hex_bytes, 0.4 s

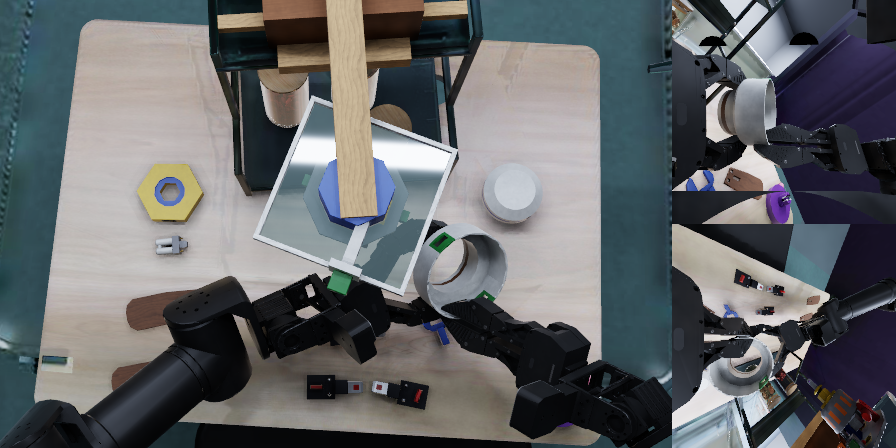R 151 1064 100, -68 59 44, 15 -47 87, 6. L 157 1076 178, 88 13 45, 28 61 -74, 82. Camera 1206, 0 98 20, 100 0 0

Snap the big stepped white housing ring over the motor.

7FF7F9803800800800CED800802802800800800605
